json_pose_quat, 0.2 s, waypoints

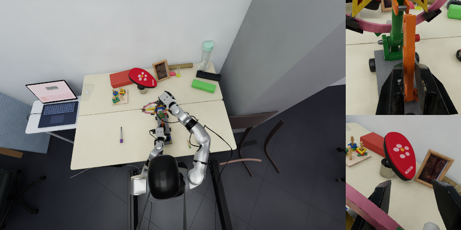R 479 -5 259, 83 50 -25, 56 -77 31, 47. L 348 16 83, 96 -15 -24, -14 -99 6, 11. Camera 45 -41 994, 38 -2 -93, -9 -100 -2
{"right": {"position": [0.479, -0.005, 0.259], "rotation": [0.066, -0.716, -0.332, -0.610], "gripper": 0.047}, "left": {"position": [0.348, 0.016, 0.083], "rotation": [0.069, 0.788, -0.037, 0.611], "gripper": 0.011}}

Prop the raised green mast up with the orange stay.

{"right": {"position": [0.477, -0.004, 0.259], "rotation": [0.067, -0.714, -0.330, -0.614], "gripper": 0.046}, "left": {"position": [0.350, 0.016, 0.081], "rotation": [0.073, 0.806, -0.033, 0.587], "gripper": 0.000}}
